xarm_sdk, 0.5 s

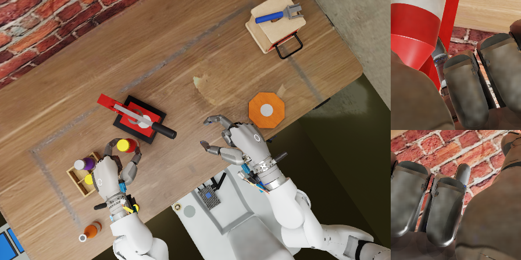R 465 -61 284, 56 59 -58, -73 69 0, 41, tips -69 -136 233, -65 -187 234, -33 -144 134, -12 -146 130, 7 -153 122. L 563 151 187, 32 -56 -76, 86 51 -1, 41, tips -58 138 219, -58 192 221, -24 149 122, -4 151 119, 16 156 110. Camera 450 -7 979, 6 -5 -100, -55 -83 1
right.set_servo_cartesian([464.7, -60.8, 284.1, -179.9, 54.5, -133.4])
right.set_gripper_position(364)
right.move_thumb(-68.8, -135.8, 233.0)
right.move_index(-65.2, -186.7, 233.8)
right.move_middle(-33.2, -143.6, 133.8)
right.move_ring(-12.5, -146.1, 130.2)
right.move_little(6.8, -152.8, 122.0)
left.set_servo_cartesian([563.1, 151.0, 187.2, -179.2, 40.2, 121.2])
left.set_gripper_position(366)
left.move_thumb(-57.9, 138.3, 219.3)
left.move_index(-58.1, 192.2, 220.7)
left.move_middle(-24.4, 148.5, 121.7)
left.move_ring(-3.6, 150.8, 118.5)
left.move_little(16.0, 156.2, 110.1)

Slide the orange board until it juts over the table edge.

right.set_servo_cartesian([454.3, -102.8, 236.0, -177.5, 44.8, -127.4])
right.set_gripper_position(387)
left.set_servo_cartesian([572.4, 225.3, 201.9, -180.4, 39.7, 119.8])
left.set_gripper_position(254)
left.move_thumb(-58.0, 138.1, 219.3)
